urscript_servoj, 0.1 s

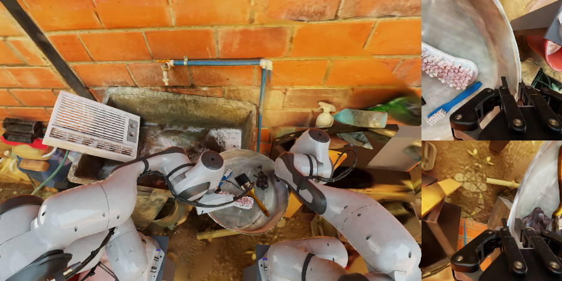R joints 11 -35 -11 -161 -1 125 -19, 325 -283 223, -3 9 -100, -35 93 10, 20. L joints -53 -34 1 -158 3 119 -76, 200 57 232, -3 9 -100, -35 93 10, 20. Camera -109 21 1187, 53 2 -85, 7 -100 2
servoj([0.1894, -0.6163, -0.1859, -2.8146, -0.0144, 2.1774, -0.3310]) # right
rq_move(199) # right
servoj([-0.9297, -0.5899, 0.0165, -2.7625, 0.0496, 2.0784, -1.3249]) # left
rq_move(197) # left

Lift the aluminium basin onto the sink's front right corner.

servoj([0.1937, -0.6176, -0.1900, -2.8155, -0.0180, 2.1800, -0.3270]) # right
rq_move(118) # right
servoj([-0.9241, -0.5893, 0.0099, -2.7623, 0.0458, 2.0779, -1.3205]) # left
rq_move(117) # left
